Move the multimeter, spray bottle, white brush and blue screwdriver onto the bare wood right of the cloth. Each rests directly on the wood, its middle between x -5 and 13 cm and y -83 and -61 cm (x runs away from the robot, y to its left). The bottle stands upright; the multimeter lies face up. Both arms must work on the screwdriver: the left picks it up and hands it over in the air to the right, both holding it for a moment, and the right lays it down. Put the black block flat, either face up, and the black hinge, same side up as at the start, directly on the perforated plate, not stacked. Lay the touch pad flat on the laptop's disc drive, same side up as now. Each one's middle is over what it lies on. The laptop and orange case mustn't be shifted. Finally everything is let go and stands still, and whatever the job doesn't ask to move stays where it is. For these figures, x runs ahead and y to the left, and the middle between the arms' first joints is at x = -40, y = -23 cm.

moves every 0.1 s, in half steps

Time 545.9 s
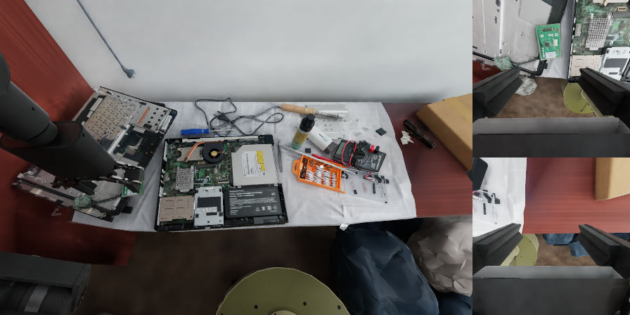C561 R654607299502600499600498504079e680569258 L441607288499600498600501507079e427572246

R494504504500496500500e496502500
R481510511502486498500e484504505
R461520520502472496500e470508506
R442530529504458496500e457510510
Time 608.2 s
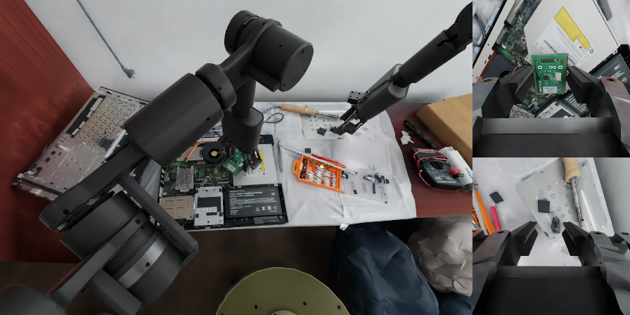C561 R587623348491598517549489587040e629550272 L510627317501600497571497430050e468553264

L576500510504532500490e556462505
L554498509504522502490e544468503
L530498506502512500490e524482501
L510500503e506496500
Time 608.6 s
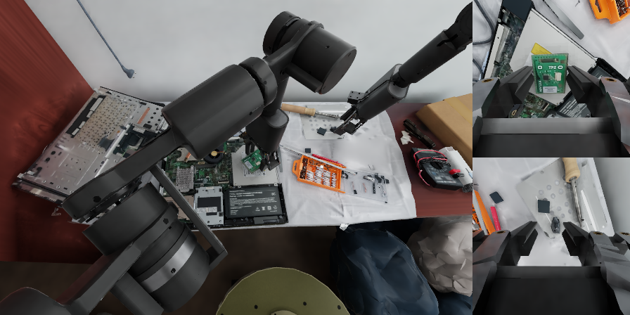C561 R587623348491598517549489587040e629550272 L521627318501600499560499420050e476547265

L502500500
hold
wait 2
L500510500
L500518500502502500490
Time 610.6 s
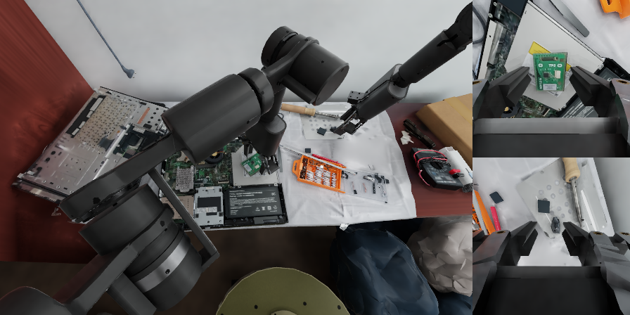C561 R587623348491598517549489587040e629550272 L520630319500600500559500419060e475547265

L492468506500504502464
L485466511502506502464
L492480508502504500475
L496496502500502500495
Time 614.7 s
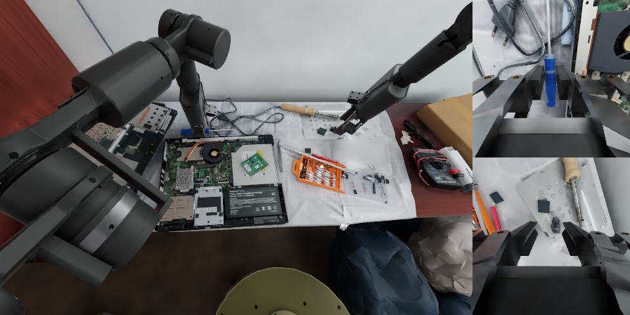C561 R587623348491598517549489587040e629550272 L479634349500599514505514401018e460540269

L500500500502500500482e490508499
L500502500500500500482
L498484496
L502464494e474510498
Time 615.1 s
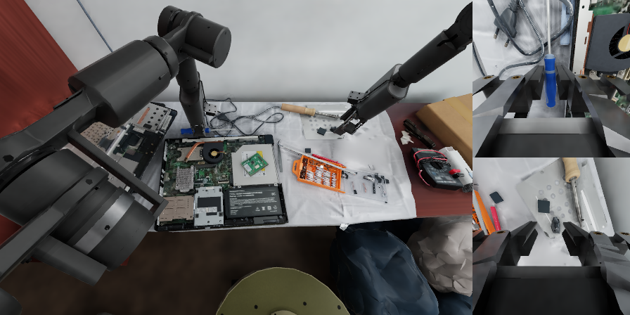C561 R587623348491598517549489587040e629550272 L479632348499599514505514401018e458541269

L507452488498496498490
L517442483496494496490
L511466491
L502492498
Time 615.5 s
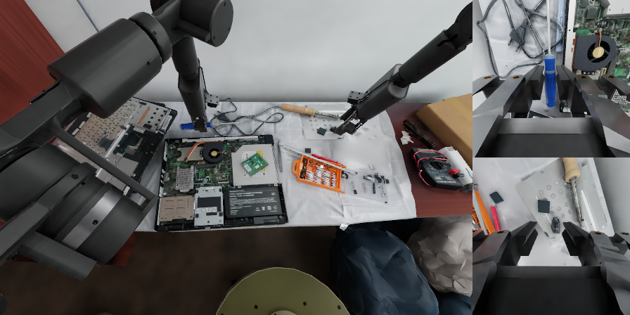C561 R587623348491598517549489587040e629550272 L481623346501599512508512401018e456540269

hold
hold
hold
R498498500e502504498
R492496498500504504500e502506498
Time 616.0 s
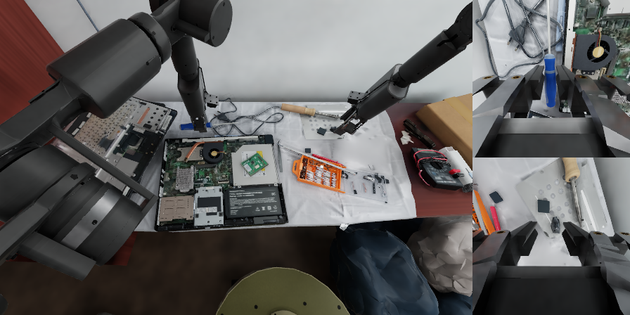C561 R587623348490598518549489586040e629550272 L481623346501599512508512401018e456540269

R486494497502510506500e502512496
R480492497502512508500e502514494
R474490495499516512500e500514494
R468486492499520514500e502516492
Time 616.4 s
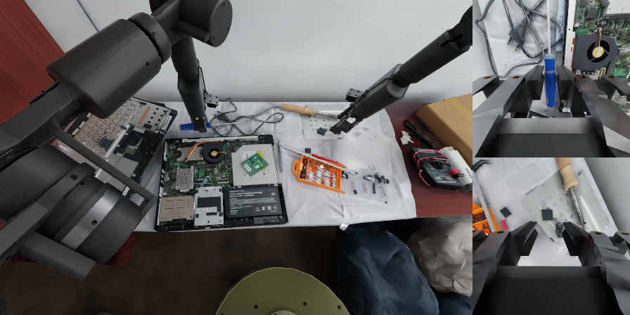C561 R582621348485597520560493580040e629553271 L481623346501599512508512401018e456540269

R463482488499522516500e503520490
R459480484499524518500e503524488
R457478481499526520500e503526488
R455476477497528522500e503526486
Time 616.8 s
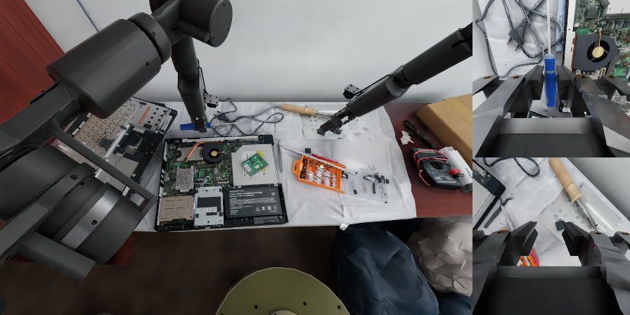C561 R573616344475594523575504566040e630558269 L481623346501599512508512401018e456540269

R453472473495528522500e503526486
R454470467493528524500e503526486
R452466463493530526500e503530482
R454468459491530525500e503530482
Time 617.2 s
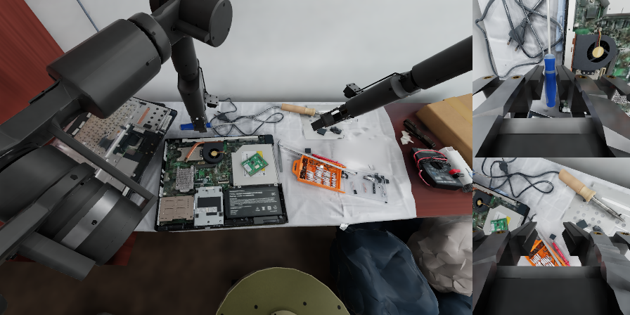C561 R563608337463590525586523545040e631564265 L481623346501599512508512401018e456540269

R457466453489526525500e503528482
R459464450489526525500e503528480
R459464448487526525500e503528480
R463466444485524523500e503526480
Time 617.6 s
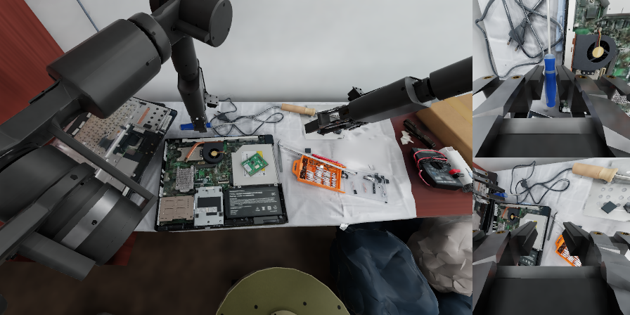C561 R554600326451584525587544523040e631570261 L481623346501599512508512401018e456540269

R467466440485522523500e503526478
R471468440485522523500e503528478
R474470438483520521500e503524478
R477470441483516519500e503522480
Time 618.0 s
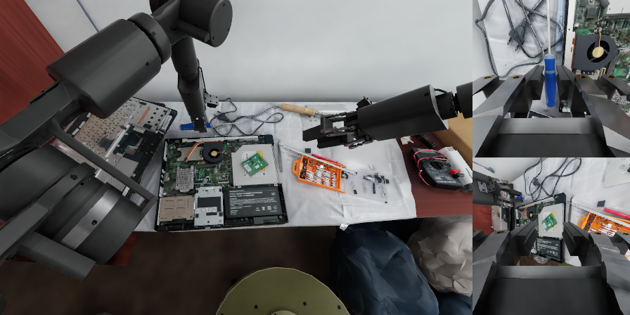C561 R547593313441578523580560502040e632575257 L481623346501599512508512401018e456540269

R481472443485516517500e503520480
R485476445485514517500e505520480
R487480449487512515500e503518482
R491482455487510511500e503514486
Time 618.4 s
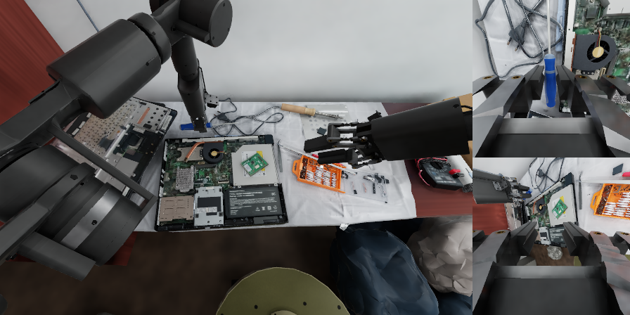C561 R544588303435573522572568488040e633579253 L481623346501599512508512401018e456540269

R494486462489508509500e501510490
R494488470492506508500e501510490
R495492478494504506500e500506494
R499496488e500504496
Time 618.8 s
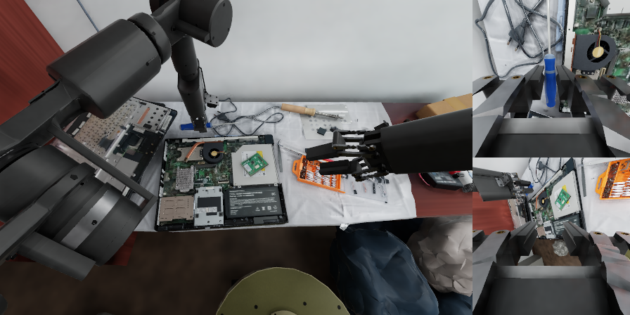C561 R543585296432570520567571480040e633581251 L481623346501599512508512401018e456540269

R500498496e500500498
hold
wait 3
L504500498500498498490e500502500
L516500493498492496490e500504498
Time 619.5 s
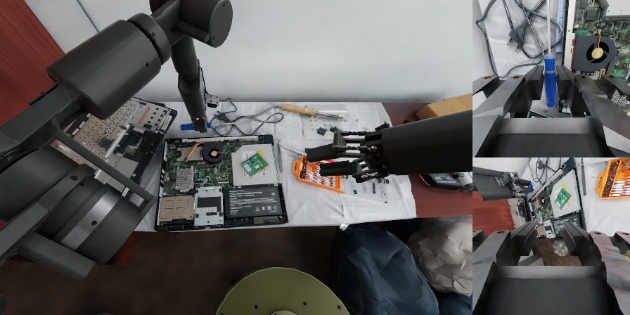C561 R543585296432570520567571480040e633581251 L482623346502599512510512401018e455540269

L531500486497486490490e504504498
L547498481495482484490e502508498
L560496473491476481490e506508498
L570490468487472479490e508508496
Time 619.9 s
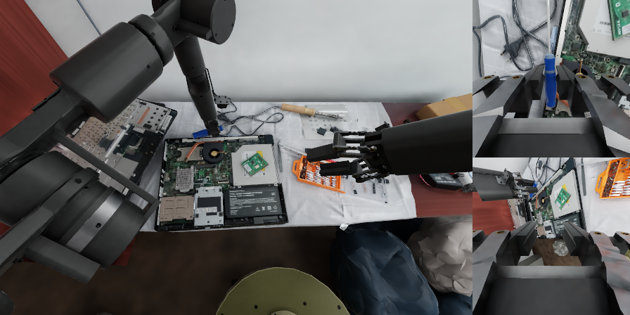C561 R543585296432570520567571480040e633581251 L492623341512599508528504404018e456542268

L580484463485470475490e506512496
L585480459484466473490e502520494
L585476455482464473490e502520494
L585468453477464475490e504518494
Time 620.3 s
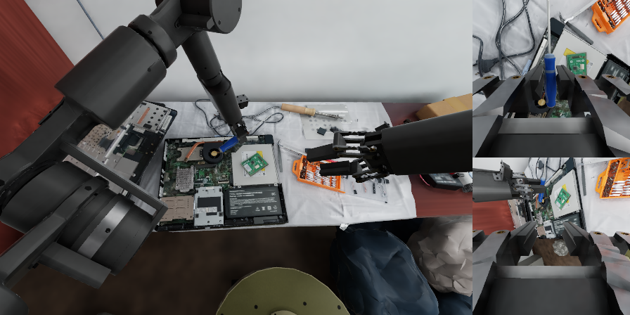C561 R543585296432570520567571480040e633581251 L511618332531595500552483416018e457546267

L583464451473466474490e510514495
L581458451473466474490e506518492
L577454450471466476490e504520492
L569452452469468478490e508516492
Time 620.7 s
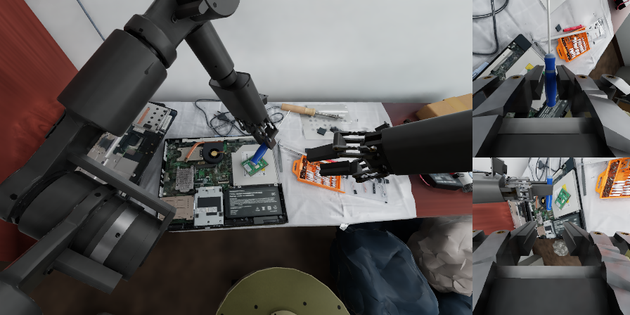C561 R543585296432570520567571480040e633581251 L528608321549587491567456440018e458549266

L561448453469472480490e508516492
L553450455471476482490e506516492
L544452460473478484490e504516492
L536456464475482487490e504514494
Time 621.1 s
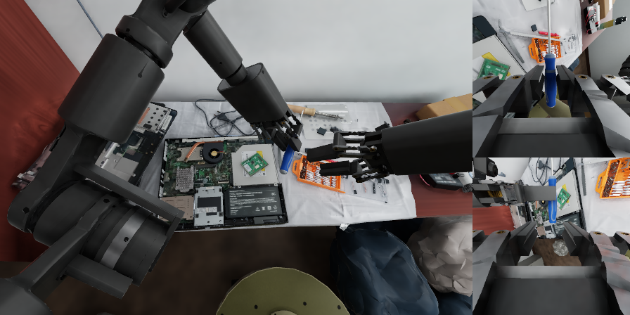C561 R543585296432570520567571480040e633581251 L538598313561578484570438463018e460552265

L530462470479486489490e504510494
L523470477482488491490e502510496
L515478483486492495490e502508496
L509488488492496498490e502504498
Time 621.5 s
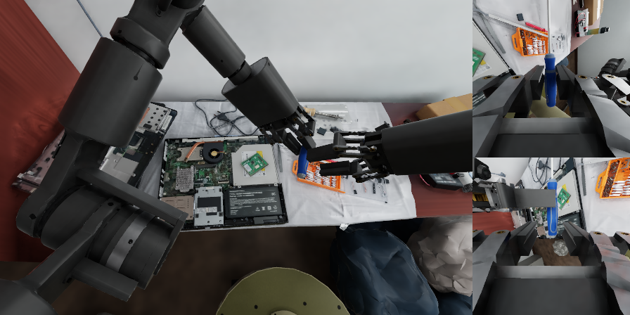C561 R543585296432570520567571480040e633581251 L543591307568571480568429480018e461554264

L504494496e498504498
hold
hold
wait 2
R492510502e498504494
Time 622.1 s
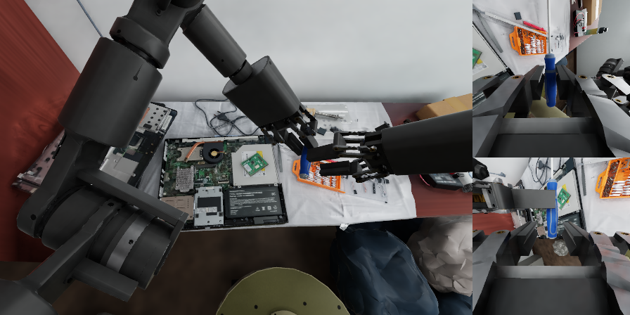C561 R543586296432570520567571479040e633581251 L544591307568570479568429480018e461554264

R478532507e497510486
R475536509e497512484
R490520503e498506492
R498504500
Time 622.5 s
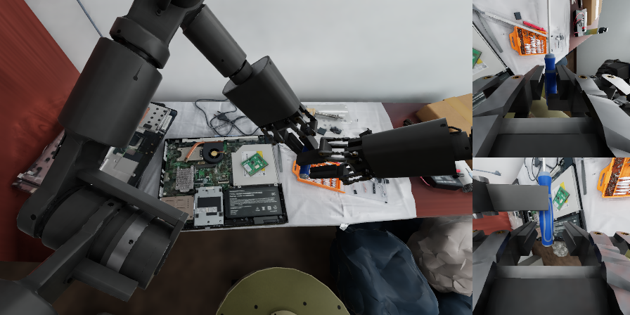C561 R540591297432571520568571479040e633583248 L544591307568570479568429480018e461554264

hold
hold
hold
R500500500500500500460
R500500500500500500460
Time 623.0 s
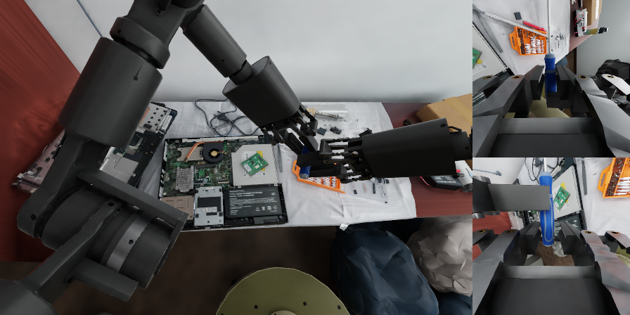C561 R540591297432570520567571479024e633583248 L544591307568570479568429480018e461554264

R500500500500500500472
R500500500500500500480
R500500500500500500480
R500500500500500500480
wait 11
L500500500500500500522
L500500500500500500522
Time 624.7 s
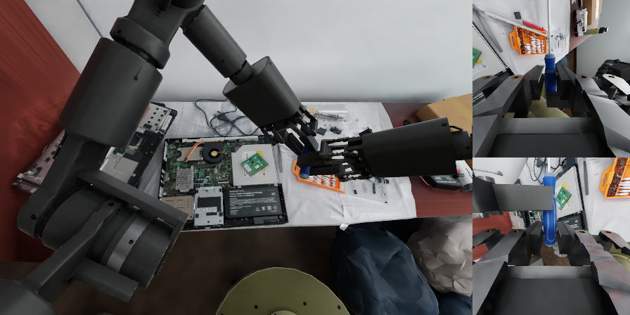C561 R540591297432570520567571480020e633583248 L544591307568570479568429480027e461554264

L500500500500500500520
L500500500500500500506
hold
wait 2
L484484505
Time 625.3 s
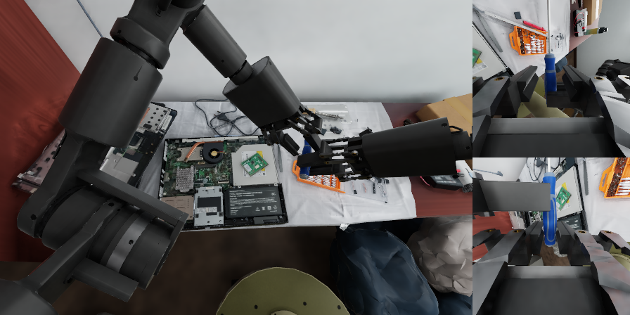C561 R540591297432570520567571480020e633583248 L543590307568570479568429481039e460553264

L467468510
L451446511
L441430511
L442418501e453456515
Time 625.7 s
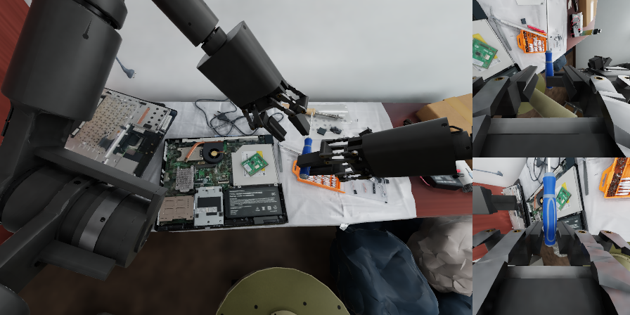C561 R540591297432570520567571480020e633583248 L533577309568570479567429481039e455547266

L445408489e453458511
L468448492
L494488500
hold
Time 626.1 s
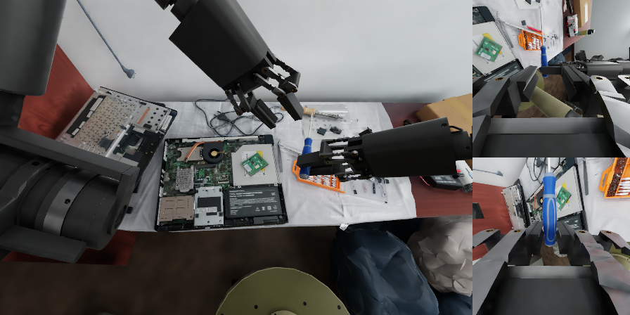C561 R540591297432570520567571480020e633583248 L527568308569570480567429480039e450542268

hold
hold
R516510505496504498490e506500502
R559536515487516489490e524502507
R617566525473530478490e547500513
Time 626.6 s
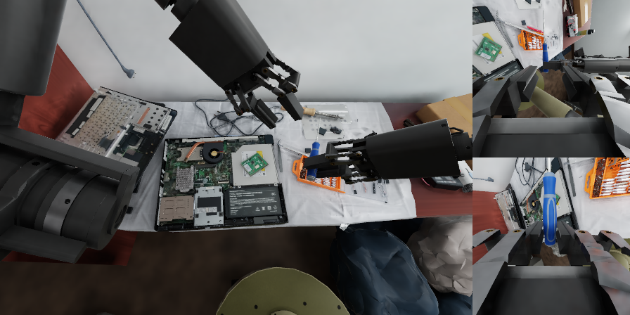C561 R549597298438576519569565468020e637583249 L527568308569570480567429480039e450542268

R671582528464544470490e567500516
R711582522460556466490e583496517
R736572512460566464490e593494513
R747552496460572462490e597488512
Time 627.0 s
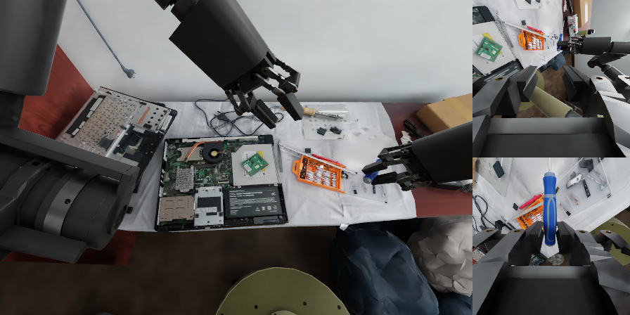C561 R595613302468594514555530422020e654582253 L527568308569570480567429480039e450542268

R742530480464574464490e596480510
R718508469472570468490e588480505
R680494462478560471490e574478502
R632488466483546479490e556480501
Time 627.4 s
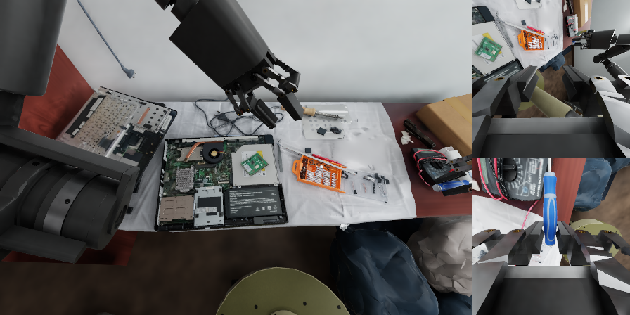C561 R636615296494600504517505402020e670578254 L527568308569570480567429480039e450542268

R577490476491528487490e534488500
R527496492496510496490e512496501
R504500498
hold
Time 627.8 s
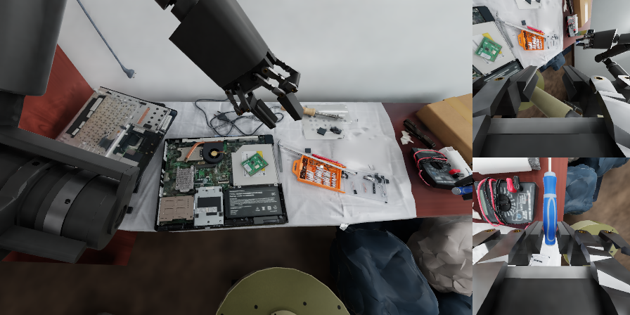C561 R646614293500600500505500400020e675577254 L527568308569570480567429480039e450542268

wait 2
R500512500
R500524500
R500528500
R502524500e529496490
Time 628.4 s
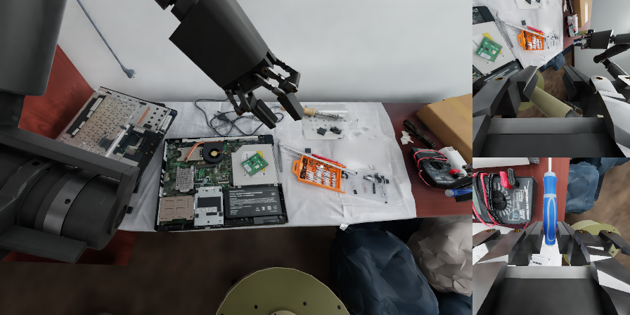C561 R645618293499600500505500400020e676578251 L527568308569570480567429480039e450542268

R502524500e535492490
R502526500
R500528500500498498490
R500528498
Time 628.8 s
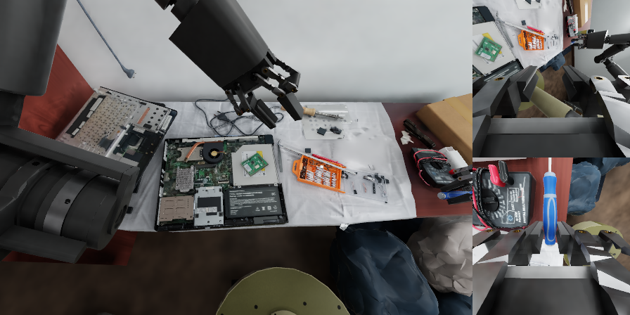C561 R646623293500600500506500400020e680578249 L527568308569570480567429480039e450542268

R500528500e519500487
R500522500e521496491
R502520498
R500524500
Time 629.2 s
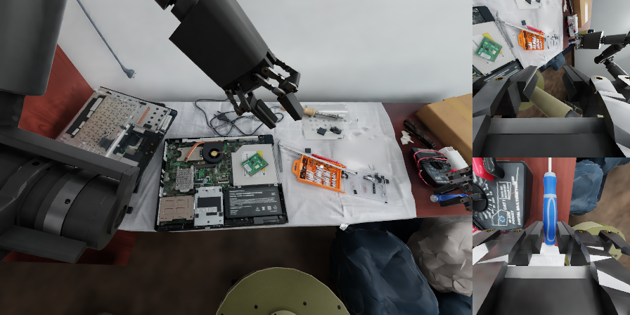C561 R645629293499600500506500400020e682579247 L527568308569570480567429480039e450542268

R500524500
R502518500
R502512500
R500510498
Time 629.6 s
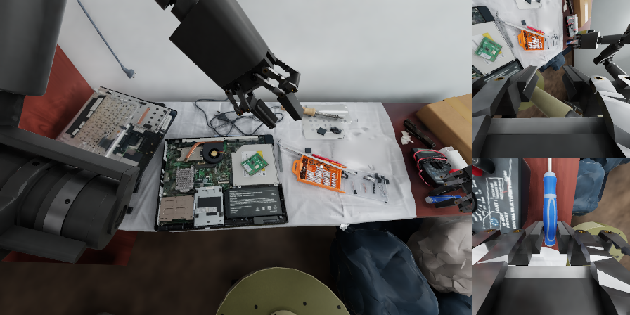C561 R645632293499600500506500400020e682580245 L527568308569570480567429480039e450542268

R500508500
R500504500500500500514e510494499
R500502500500500500514e510494501
R502500500500500500512
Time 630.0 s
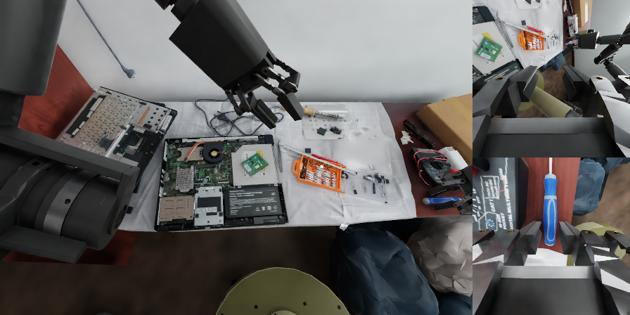C561 R645634293500600500506500400030e684580245 L527568308569570480567429480039e450542268

R500500500500500500505
hold
hold
hold
R500480500
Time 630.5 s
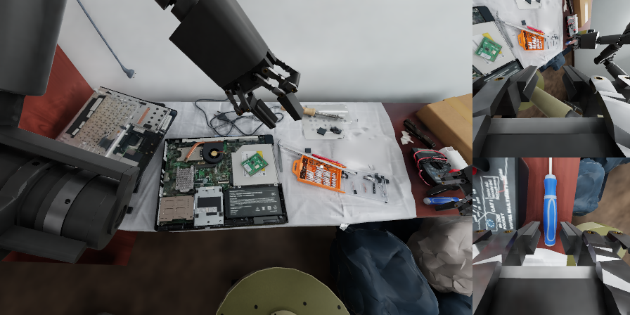C561 R645633293500600500506500400031e684579246 L527568308569570480567429480039e450542268

R500460500
R496438500
R494422498
R488414493
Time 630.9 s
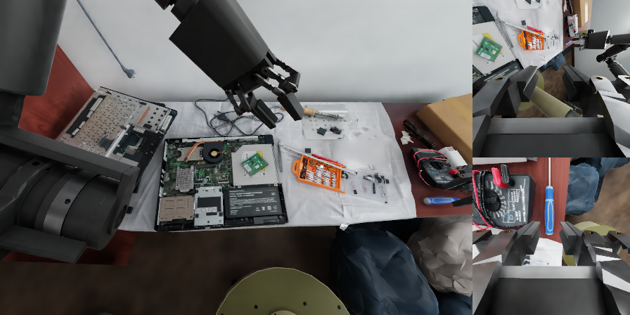C561 R645619292500600500506500400031e682574252 L527568308569570480567429480039e450542268

R481410489e495450548
R475410485e495444550
R473408484
R484448491
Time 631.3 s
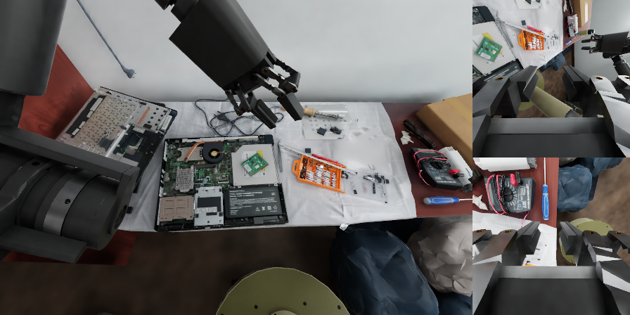C561 R641602289500600500505500400031e679565261 L527568308569570480567429480039e450542268

R494488500
hold
hold
hold
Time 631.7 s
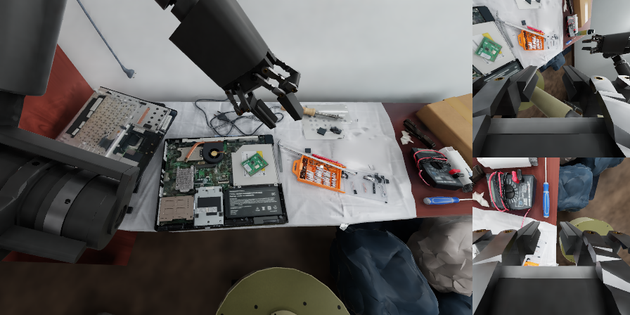C561 R639600289499600500506500400031e678564262 L527568308569570480567429480039e450542268

hold
hold
hold
hold
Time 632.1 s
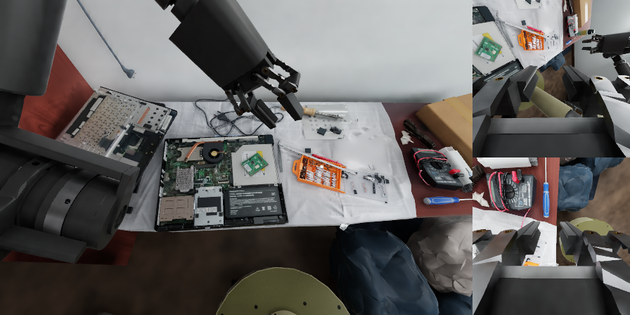C561 R639600289499600500506500400031e678564262 L527568308569570480567429480039e450542268

hold
hold
hold
hold
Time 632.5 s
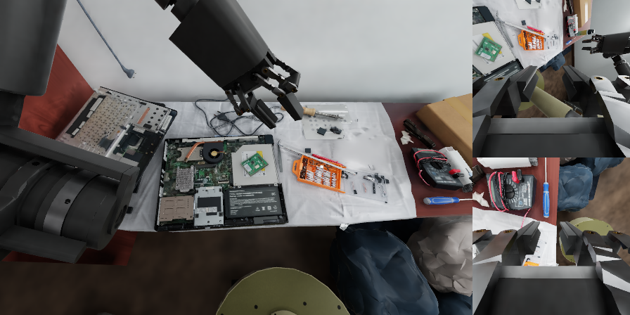C561 R639600289499600500506500400031e678564262 L527568308569570480567429480039e450542268

done
